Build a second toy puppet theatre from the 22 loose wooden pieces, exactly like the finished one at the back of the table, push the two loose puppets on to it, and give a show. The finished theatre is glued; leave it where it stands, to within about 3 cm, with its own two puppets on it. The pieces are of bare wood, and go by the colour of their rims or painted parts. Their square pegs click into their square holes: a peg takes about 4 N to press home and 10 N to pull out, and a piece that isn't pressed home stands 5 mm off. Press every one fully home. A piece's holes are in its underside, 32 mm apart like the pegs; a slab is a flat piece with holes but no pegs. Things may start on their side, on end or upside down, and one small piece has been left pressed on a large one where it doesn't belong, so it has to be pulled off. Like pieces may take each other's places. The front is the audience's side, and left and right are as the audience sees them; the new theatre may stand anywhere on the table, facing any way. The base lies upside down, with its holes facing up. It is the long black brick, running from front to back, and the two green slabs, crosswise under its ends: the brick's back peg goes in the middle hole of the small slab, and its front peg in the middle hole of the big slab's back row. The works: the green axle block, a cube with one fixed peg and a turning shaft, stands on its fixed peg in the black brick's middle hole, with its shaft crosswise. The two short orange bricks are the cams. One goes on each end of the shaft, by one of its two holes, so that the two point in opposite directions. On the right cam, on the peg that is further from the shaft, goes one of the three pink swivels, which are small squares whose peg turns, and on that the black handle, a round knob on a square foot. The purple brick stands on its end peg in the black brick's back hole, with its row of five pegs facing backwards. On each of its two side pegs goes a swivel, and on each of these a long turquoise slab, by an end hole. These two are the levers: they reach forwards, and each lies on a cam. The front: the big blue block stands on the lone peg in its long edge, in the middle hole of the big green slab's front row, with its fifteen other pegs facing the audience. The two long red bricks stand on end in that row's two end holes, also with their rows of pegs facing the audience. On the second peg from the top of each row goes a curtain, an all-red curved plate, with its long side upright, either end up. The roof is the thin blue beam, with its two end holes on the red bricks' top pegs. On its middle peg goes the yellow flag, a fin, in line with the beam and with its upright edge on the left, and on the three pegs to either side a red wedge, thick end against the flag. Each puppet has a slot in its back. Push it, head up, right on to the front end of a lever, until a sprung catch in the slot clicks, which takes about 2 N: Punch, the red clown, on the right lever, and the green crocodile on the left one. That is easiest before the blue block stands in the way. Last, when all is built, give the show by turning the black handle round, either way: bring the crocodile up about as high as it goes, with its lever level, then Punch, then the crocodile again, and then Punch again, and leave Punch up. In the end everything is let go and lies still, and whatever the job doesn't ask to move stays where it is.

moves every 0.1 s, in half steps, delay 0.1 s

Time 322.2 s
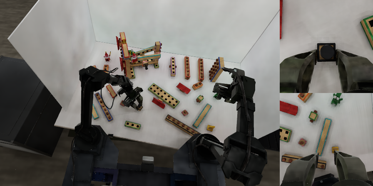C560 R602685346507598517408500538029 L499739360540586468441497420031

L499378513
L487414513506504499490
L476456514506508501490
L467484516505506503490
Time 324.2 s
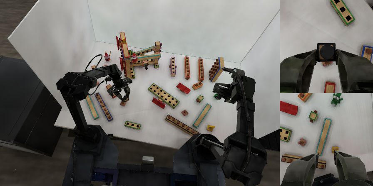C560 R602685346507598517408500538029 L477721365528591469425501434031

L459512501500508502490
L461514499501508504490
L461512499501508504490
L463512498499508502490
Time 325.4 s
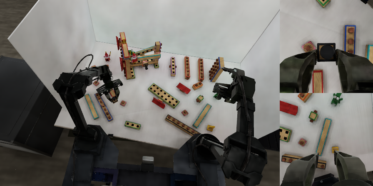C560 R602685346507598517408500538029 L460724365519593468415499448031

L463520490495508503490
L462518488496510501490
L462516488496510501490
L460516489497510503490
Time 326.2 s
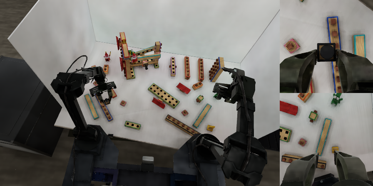C560 R602685346507598517408500538029 L449727364513593465409497459031

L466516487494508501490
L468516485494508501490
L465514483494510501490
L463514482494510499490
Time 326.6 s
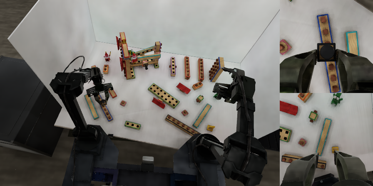C560 R602685346507598517408500538029 L443728363510593464407496464031

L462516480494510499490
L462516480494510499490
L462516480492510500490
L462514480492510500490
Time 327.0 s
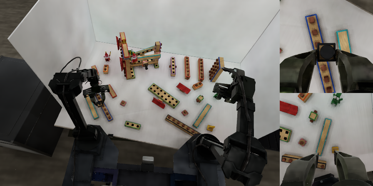C560 R602685346507598518408500538029 L438729361508592462405496470031

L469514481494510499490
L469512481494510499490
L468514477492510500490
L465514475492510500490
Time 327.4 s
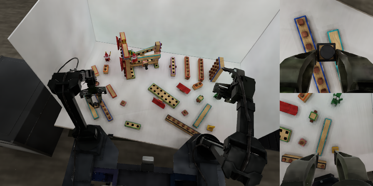C560 R602685346507598518408500538029 L433730359505592460403495477031

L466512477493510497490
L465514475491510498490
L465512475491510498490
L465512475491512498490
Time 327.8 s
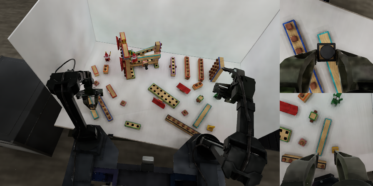C560 R602685346507598518408500538029 L427730356503591458402495483031

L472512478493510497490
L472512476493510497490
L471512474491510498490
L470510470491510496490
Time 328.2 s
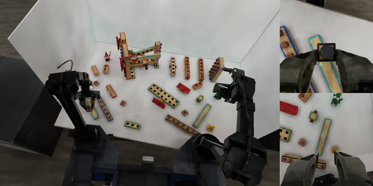C560 R602685346507598518408500538029 L422731354501590456401496490031

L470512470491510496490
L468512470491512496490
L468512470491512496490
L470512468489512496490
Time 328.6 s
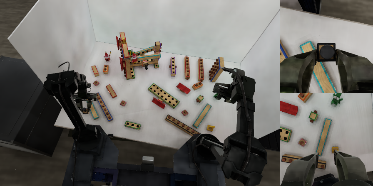C560 R602685346507598518408500538029 L417732350499588453400497497031

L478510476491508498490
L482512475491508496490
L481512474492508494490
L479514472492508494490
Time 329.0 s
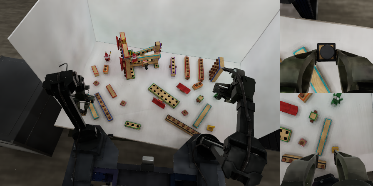C560 R602685346507598518408500538029 L414732348497587451400498503031

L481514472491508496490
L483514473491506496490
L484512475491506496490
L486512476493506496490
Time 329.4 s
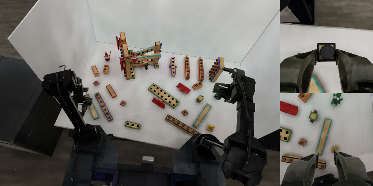C560 R602685346507598518408500538029 L411733345496586449400500508031

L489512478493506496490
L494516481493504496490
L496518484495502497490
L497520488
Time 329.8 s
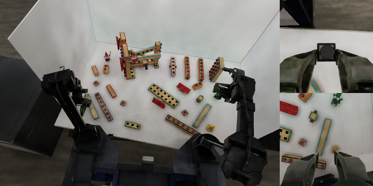C560 R602685346507598518408500538029 L409734343495585448401501511031

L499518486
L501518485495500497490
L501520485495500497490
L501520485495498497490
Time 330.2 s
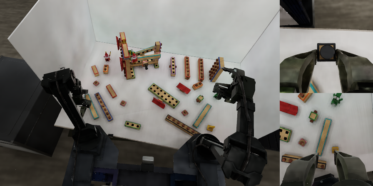C560 R602685346507598518408500538029 L409736343495585448401501512031

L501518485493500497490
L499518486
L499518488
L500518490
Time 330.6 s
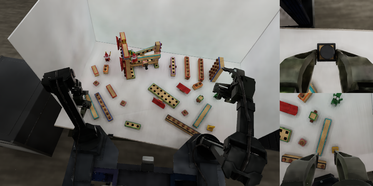C560 R602685346507598518408500538029 L408738343495585447401502512031

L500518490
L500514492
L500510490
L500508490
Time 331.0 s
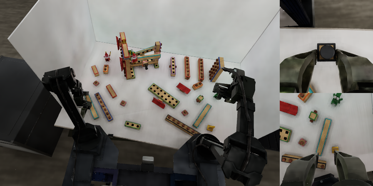C560 R602685346507598517408500538029 L408739343495585447401502513031

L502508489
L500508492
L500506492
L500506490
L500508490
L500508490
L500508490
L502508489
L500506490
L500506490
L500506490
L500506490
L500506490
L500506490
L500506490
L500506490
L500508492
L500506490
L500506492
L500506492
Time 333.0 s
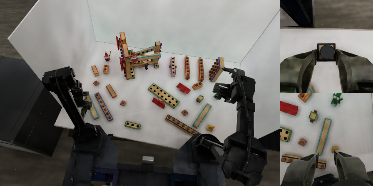C560 R602685346507598518408500538029 L408740342495585447401502512031

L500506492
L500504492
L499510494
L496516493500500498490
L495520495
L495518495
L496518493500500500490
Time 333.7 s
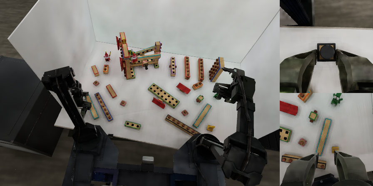C560 R602685346507598518408500538029 L408742343495585448401502512031

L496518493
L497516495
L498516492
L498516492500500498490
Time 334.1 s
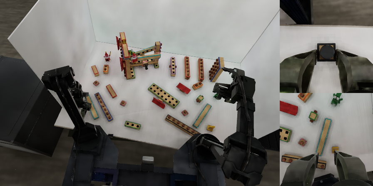C560 R602685346507598518408500538029 L407744343495586449401502513031

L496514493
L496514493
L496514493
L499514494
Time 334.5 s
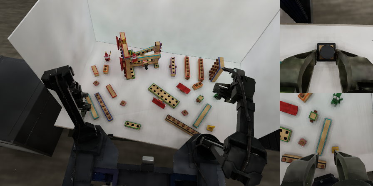C560 R602685346507598518408500538029 L406746343495586449401502513031

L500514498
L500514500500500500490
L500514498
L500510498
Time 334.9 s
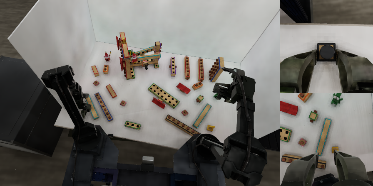C560 R602685346507598518408500538029 L406747343495586449401502513031

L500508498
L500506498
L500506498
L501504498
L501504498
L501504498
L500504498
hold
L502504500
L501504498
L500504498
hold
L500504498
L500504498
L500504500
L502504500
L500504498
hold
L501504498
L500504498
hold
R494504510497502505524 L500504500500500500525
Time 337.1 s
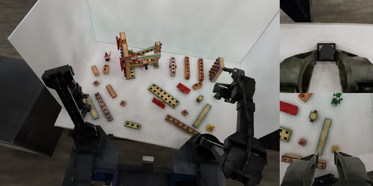C560 R602685346507598518408500538029 L406748343495586449401502513031

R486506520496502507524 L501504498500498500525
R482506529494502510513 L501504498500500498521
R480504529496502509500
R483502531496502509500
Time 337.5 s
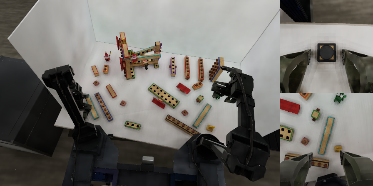C560 R600687348503599514408497539052 L406748342495586449401502513054

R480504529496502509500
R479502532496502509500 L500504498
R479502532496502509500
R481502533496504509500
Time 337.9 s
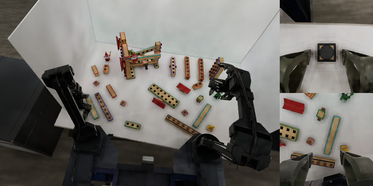C560 R596688353498599510409494540052 L406748342495586449401502513054

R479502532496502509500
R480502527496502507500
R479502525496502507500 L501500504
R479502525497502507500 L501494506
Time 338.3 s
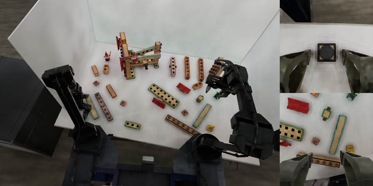C560 R593690357493600506410491542052 L406748342495586449401502512054

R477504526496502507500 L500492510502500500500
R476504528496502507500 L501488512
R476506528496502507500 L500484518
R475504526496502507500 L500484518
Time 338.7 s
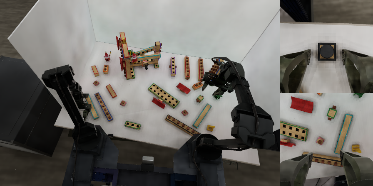C560 R590692361488599502411489544052 L406747343496586449401502512055

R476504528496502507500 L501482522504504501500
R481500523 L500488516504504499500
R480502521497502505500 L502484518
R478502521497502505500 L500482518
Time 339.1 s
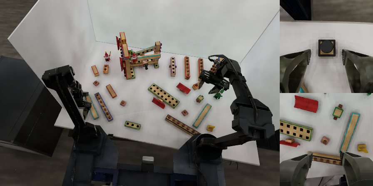C560 R586694365484599498412487545052 L407745345496586449401502512055

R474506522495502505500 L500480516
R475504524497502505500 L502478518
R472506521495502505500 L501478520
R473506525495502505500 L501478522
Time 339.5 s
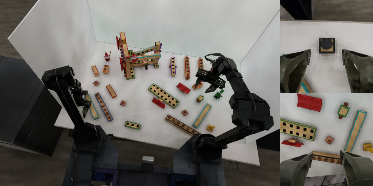C560 R582697368481598494413486547052 L407742346496586449401502512055

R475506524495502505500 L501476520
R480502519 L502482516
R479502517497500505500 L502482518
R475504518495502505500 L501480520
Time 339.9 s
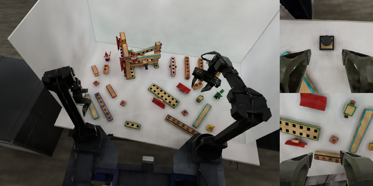C560 R579699371478597490414486548052 L407740348496586449401502512055

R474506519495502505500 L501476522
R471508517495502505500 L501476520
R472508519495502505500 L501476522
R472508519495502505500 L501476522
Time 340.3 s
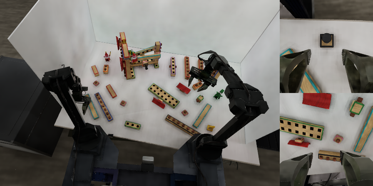C560 R575702373475596486415486550052 L407737349496586449401502512055

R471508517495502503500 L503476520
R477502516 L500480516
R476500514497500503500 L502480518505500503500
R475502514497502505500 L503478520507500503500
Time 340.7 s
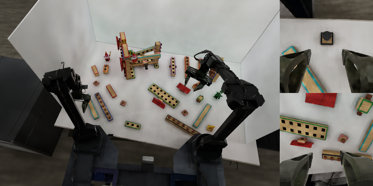C560 R571705376474595482415486552052 L407734351496586449401502512055

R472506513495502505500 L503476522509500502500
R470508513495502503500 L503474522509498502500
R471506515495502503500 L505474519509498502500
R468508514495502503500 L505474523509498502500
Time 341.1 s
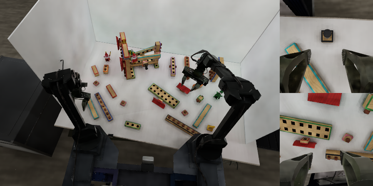C560 R567708377471593478417487554052 L408731353496587451401501511055

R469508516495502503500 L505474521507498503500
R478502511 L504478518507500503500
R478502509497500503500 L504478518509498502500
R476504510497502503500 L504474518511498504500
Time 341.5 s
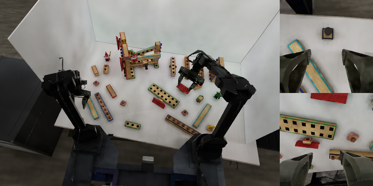C560 R563711379470592474417488555052 L409727355495588454400500509055

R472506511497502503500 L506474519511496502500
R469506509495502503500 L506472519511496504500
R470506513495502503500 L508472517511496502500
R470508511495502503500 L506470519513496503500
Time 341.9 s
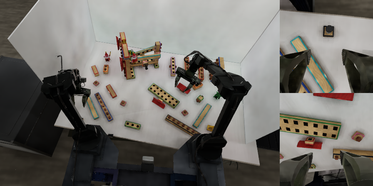C560 R559715380468590470418490556052 L410724356496590458400498507055

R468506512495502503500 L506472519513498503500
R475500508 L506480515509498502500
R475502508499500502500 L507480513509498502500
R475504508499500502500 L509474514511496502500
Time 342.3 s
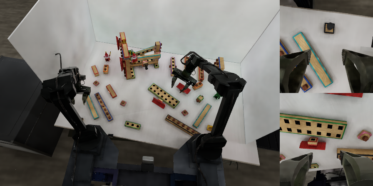C560 R555718381467588466419492558052 L410720358495592462400497504055

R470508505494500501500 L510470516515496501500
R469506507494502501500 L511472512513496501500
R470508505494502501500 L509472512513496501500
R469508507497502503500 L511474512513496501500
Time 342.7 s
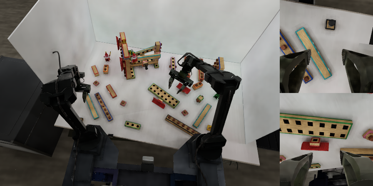C560 R551722381466586462419494559052 L412716360496595468400496501055

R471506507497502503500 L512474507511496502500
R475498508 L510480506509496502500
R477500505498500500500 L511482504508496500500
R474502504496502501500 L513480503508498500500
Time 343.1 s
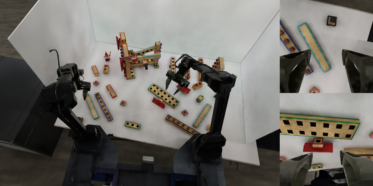C560 R547726381465584459420496560052 L413712361496596474400495497055

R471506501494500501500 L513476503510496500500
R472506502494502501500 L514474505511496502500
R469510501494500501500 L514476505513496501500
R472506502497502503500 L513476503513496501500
